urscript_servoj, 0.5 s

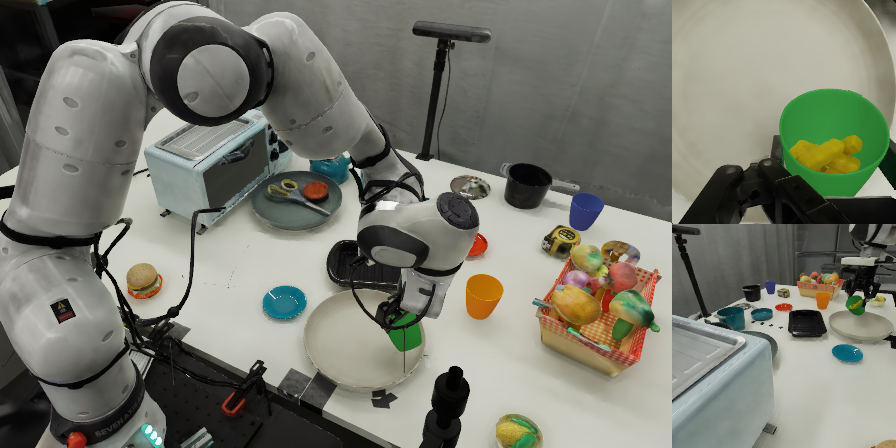R joints -20 28 -17 -125 39 144 51, 437 -294 87, 10 23 -97, 87 -49 -2, 67. Camera -200 -504 891, 67 37 -64, 49 -87 0
servoj([-0.3526, 0.4948, -0.2901, -2.1825, 0.6801, 2.5058, 0.8966])
rq_move(59)

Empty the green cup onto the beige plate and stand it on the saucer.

servoj([0.1171, 0.5337, -0.5678, -2.3168, 0.2905, 2.7510, 1.4346])
rq_move(176)
